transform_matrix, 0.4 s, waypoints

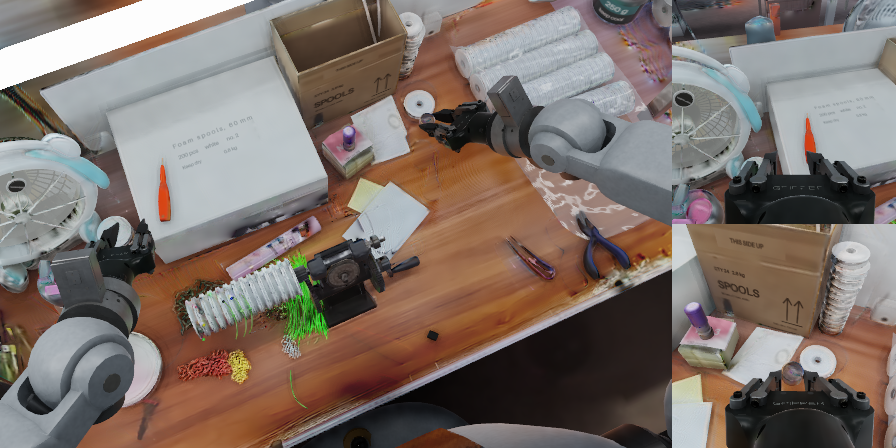R 551 -305 59, 65 27 -71, 38 -92 0, 26. L 513 204 189, 74 -19 -65, -25 -97 0, 35. Camera 118 60 1018, 32 -14 -94, -40 -92 0
right matrix: 0.655 0.382 0.652 0.551 0.272 -0.924 0.268 -0.305 0.705 0.002 -0.709 0.059; gripper: 0.026
left matrix: 0.625 -0.252 0.738 0.513 -0.164 -0.968 -0.192 0.204 0.763 -0.001 -0.646 0.189; gripper: 0.035

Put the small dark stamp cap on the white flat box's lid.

right matrix: 0.601 0.459 0.655 0.509 0.313 -0.888 0.336 -0.191 0.736 0.003 -0.677 0.157; gripper: 0.000
left matrix: 0.625 -0.252 0.739 0.514 -0.164 -0.968 -0.192 0.204 0.763 -0.001 -0.646 0.189; gripper: 0.036
